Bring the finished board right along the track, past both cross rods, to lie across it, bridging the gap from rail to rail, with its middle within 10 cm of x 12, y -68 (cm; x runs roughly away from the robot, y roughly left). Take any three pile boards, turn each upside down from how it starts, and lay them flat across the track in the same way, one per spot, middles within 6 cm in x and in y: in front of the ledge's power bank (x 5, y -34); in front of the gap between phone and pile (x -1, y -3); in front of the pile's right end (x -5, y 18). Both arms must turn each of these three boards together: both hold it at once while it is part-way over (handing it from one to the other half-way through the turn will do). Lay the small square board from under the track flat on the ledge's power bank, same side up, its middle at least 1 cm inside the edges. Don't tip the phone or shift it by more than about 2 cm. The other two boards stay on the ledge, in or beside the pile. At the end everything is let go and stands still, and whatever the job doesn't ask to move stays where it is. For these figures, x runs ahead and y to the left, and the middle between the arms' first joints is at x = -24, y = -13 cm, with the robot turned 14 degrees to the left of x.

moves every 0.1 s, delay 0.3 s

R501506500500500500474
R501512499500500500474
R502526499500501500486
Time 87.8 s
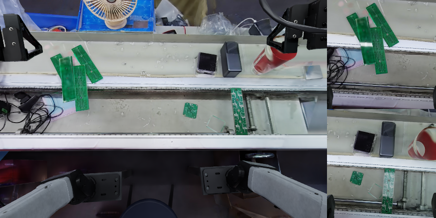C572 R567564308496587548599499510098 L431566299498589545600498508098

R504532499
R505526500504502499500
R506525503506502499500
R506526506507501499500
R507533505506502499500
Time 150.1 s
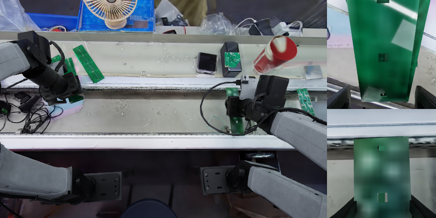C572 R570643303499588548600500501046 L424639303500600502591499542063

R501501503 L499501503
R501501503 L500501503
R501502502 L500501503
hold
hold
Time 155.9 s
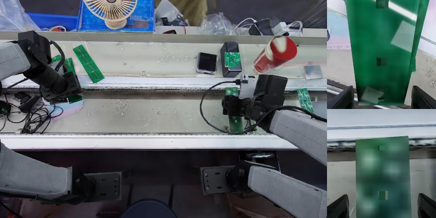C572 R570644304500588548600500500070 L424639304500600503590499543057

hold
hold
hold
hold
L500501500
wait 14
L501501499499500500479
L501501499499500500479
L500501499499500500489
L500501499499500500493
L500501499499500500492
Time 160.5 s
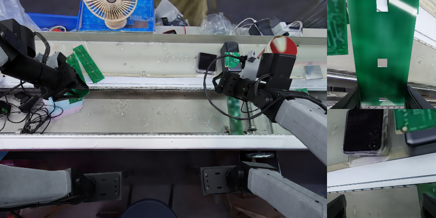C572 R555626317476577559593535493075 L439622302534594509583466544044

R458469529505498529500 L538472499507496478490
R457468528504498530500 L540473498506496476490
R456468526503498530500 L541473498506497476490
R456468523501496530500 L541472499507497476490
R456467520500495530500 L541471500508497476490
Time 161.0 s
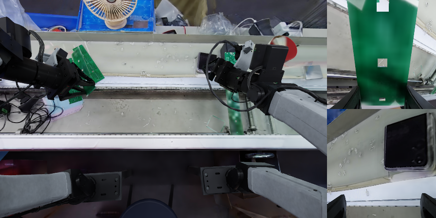C572 R543620324457565562580559493075 L448615302550585517573448545044

R456466515498493529500 L540470501509497475490
R456466511497491529500 L540469503509496475490
R456467508495490528500 L539469504509496475490
R456468507495489528500 L539468504509497475490
R456469503493488527500 L538466505510497475490
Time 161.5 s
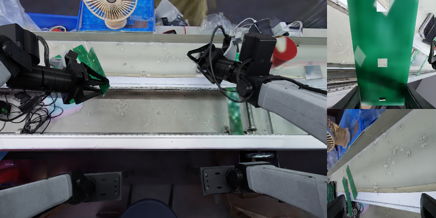C572 R527612329436549559556583492075 L463608300569568523555430545044

R458469501493487526500 L537465505510497475490
R460470496491485524500 L536464505510497475490
R461471493491484522500 L535462506510497475490
R473477495494487516500 L524467509509498481490
R476480494494488514500 L520468509510499483490
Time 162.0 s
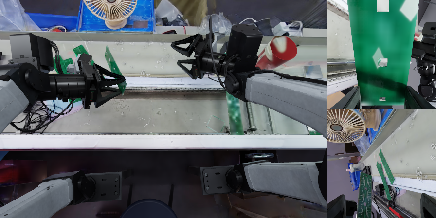C572 R511605329417532545529595486075 L477602298583548529533416543044

R478482494494488512500 L518469509510499484490
R477483494494488511500 L518472505510499485490
R482486496496490508500 L514473503510500489490
R486488497497491508500 L511471505511500490490
R488489498497492507500 L509473504511500492490
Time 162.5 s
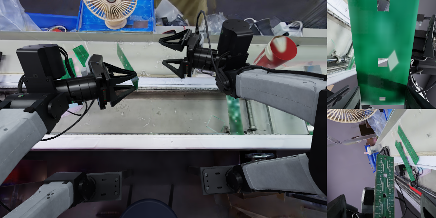C572 R501599325407520530513597477075 L486597299589530535513410542044

R487491498498492507500 L510478501510501493490
R488490498498493506500 L509480501509501493490
R489490498499493506500 L507480501510500494490
R492491500500495504500 L505483502509499495490
R491492501501495504500 L505484502509499496490
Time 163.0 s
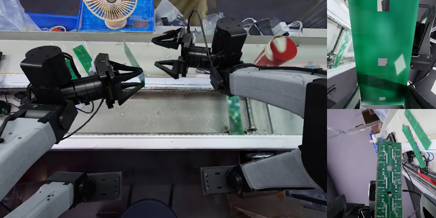C572 R496597323403514521508595471075 L490593300591520536504408540044

R491493500500495504500 L506484502509499495490
R492494501501495504500 L506485502508499496490
R494495502501496503500 L504487502508499497490
R496495503502497502500 L501488503507499498490
R497495503503498501500 L500490502507499498490
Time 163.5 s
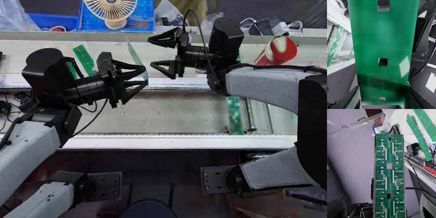C572 R494595321402510516505595468075 L493590299592515537500407538044

R497496503503498501500 L500492502506499499490
R497497503503498501500 L500492501506499499490
R498498503 L500493501506500499490
R499500502 L500494501505500499490
L500495500504500500490
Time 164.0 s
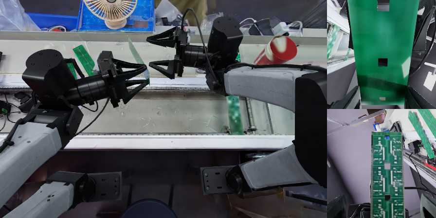C572 R493594321401509515503595468075 L493589300592512537498407536044

L500497500
hold
hold
hold
R498500501
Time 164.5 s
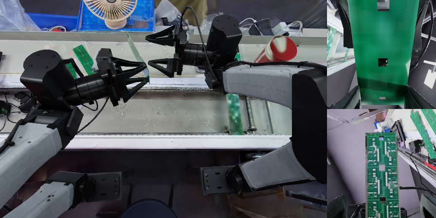C572 R492594322401508513503595469075 L493588300592510538497405532044

R495500501
R489500502500499500500
R484501502
R480502504500499501500
R481502505
R483501506499500501500
R490499505
R492498505
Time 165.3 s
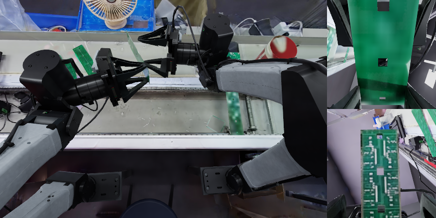C572 R487594321401507509504595470075 L493587300592510538497405531044

R493499505
R492501505
R491502505499502500500
R494502504
R494501504
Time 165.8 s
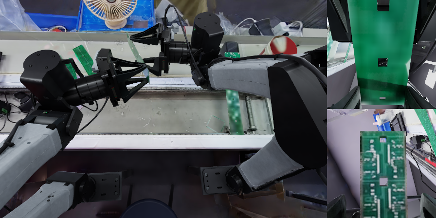C572 R482594322400506507504596471075 L493588300592511538498405532044

R494500504499502500500
R495500504
R498501504
R500501504
R500501504
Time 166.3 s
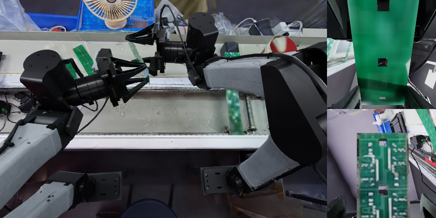C572 R479594322400506506504596471075 L493588300592511538498405532044

R500501504
R500501504
R500501503
R500501502
hold
hold
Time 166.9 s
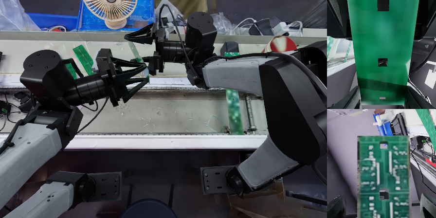C572 R479594323400506507504595470075 L493588300592511538498405532044

hold
hold
R500500499500499500461
R500500499500499500461
R500500499500499500479
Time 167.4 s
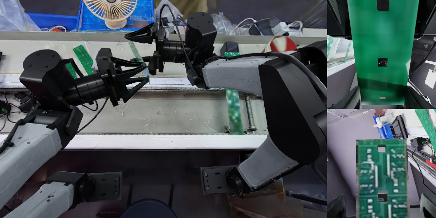C572 R479595323401506509504595470075 L493587300592510538498405532044

R500500500500500500493
R500500500500500500493
R500500500500500500493
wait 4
L500501500500500500528
L501500500500500500528
L500501500500500500519
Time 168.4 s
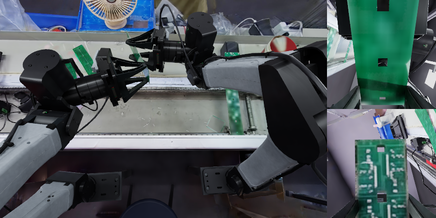C572 R479595323401506509504595470044 L493587300592510538498405531044

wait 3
L496500499
L492500497
L482498492499501502500
L472498487498501504500
R501501499501500499490 L464497483496503509500
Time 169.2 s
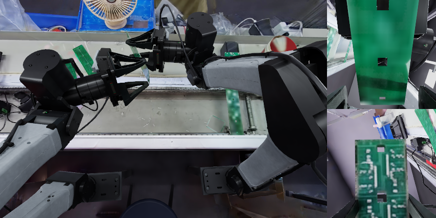C572 R479595323401506509504595469044 L493587300592510538498405531070

R501503498501500497490 L462499478494505513500
R501504498502500496504 L471505476492507512500
R503508495503501492500 L469516471488508515500
R504510492505501488490 L464522469484508518500
R504506492506501489490 L470520471485507515500
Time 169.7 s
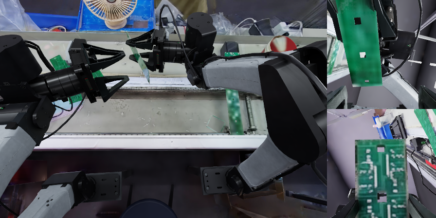C572 R479596323401507508505595470044 L481581300589517542506404526070

R506507489508501486504 L467522474486507518500
R507511487509501482500 L465527476487508520500
R507511489508501484500 L475526477488508516500
R508513488508501482490 L477530482488507515500
R509516488508501481490 L476530487488506516500
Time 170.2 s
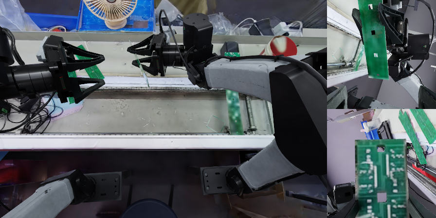C572 R480601321403520510517595473044 L467584298584539538528410533070

R509514489507501482504 L475527493489505515500
R509513488508500481500 L471529497489504516500
R510513488509501480500 L469531498489504517500
R510511489508501482490 L472528497489503515500
R510512488508501482490 L470530497489502516500
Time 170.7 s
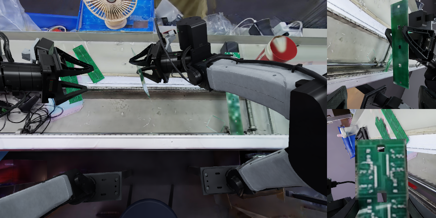C572 R482607317409539513536591480044 L456593298574561530550421536070

R512515488509501481504 L468531498489502517500
R512513489508501482500 L470528499491502516500
R513515488508501481500 L468530501490502517500
R514517487507502480490 L466532501490502518500
R514517488506502481490 L468529500491502516500
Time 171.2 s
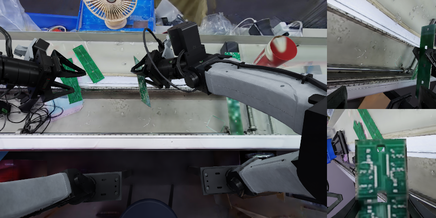C572 R483613314419556518555583488044 L445602300559578523567437539070

R515519486507502480504 L467532500490502517500
R518521486507502478500 L466533500490502519500
R517518487506502481500 L472528499491502516500
R519519486507503479490 L477533497490502518500
R521522485508503477490 L480537496490503521500
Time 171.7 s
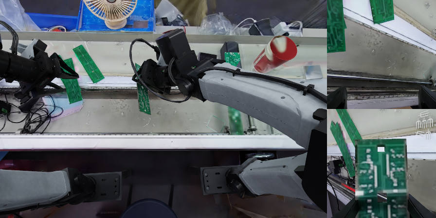C572 R484619311433570524571570495044 L433611304540590517581457541070

R521524484509503474504 L486542494489503523500
R522525485509503472500 L492548489487502522500
R523526490510504471500 L495542486488499518500
R523529493509505470490 L494534486490498514500
R522525497506505476490 L494523487492497509500
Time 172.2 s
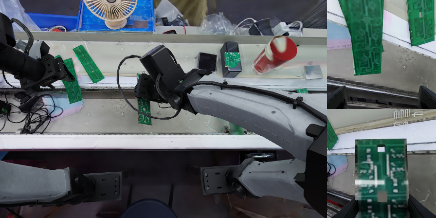C572 R486626305451581532586551501044 L425621307515598512591482538070

R521520501506505478504 L495517487492497505500
R517513504507505480500 L498515485492497502500
R513511504507504481500 L501515483491497500500
R513510501505503485490 L503514483491498499500
R516509501504504486490 L504515482491498498500
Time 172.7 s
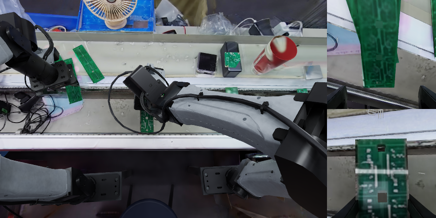C572 R489634302475588541596527503044 L423627307500600509593497538070

R516509501504504486504 L504513483492499498500
R514510501504504485500 L503508488494499499500
R513510499503503486500 L502502493496499499500
R514508500503503487490 L501500497
R514506500503504488490
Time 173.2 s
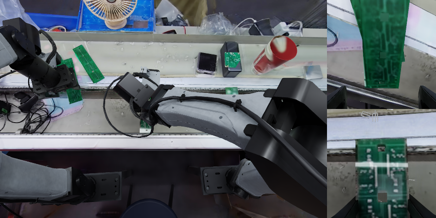C572 R489637303487587547599512504044 L423631305500600504592498539070

R514504500502503490504
R513503499501503492500 L500498501
R514502499501503494500 L499498502
R513502499501503494490 L499498502
R512502498500503495490 L499498503
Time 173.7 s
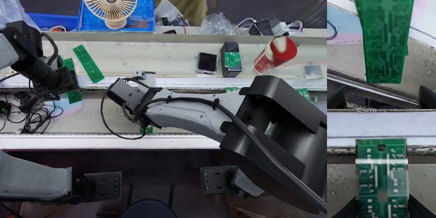C572 R489640304495586550600503504044 L424631303501600501592499540070

R512502498500502495504 L499498503
R510502498500502496500 L499498503
R508502498500501497500 L499499502
R506502498500501498490
R504502498
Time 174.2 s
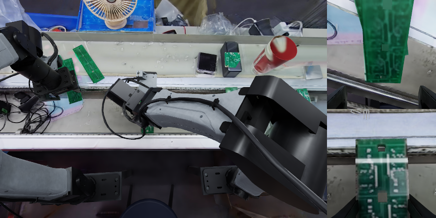C572 R491640304498586551600501502044 L424631303501600501592499540070

R502502498499500499504
R502502498
R501502498499499499490
hold
R500501499500500500504
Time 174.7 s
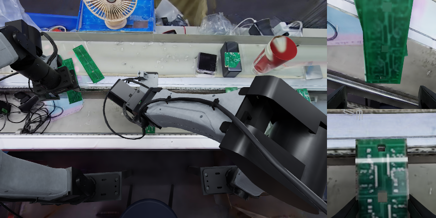C572 R493640304501586552600499501044 L424631303500600501592499540070

hold
R500501500500500500490
hold
R500500501500500500504
L501503500
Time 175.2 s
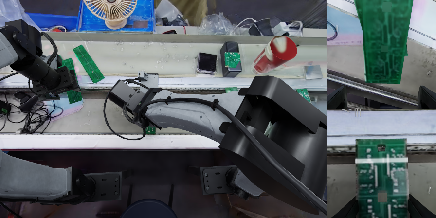C572 R493640303501586551600498501044 L424631303500600501592499540070

R500500501500500500490 L501506500
R499502501 L502513500500501500500
R499504500499500500504 L502519498
R499504500 L502520496
R499503501499500501490 L503519495
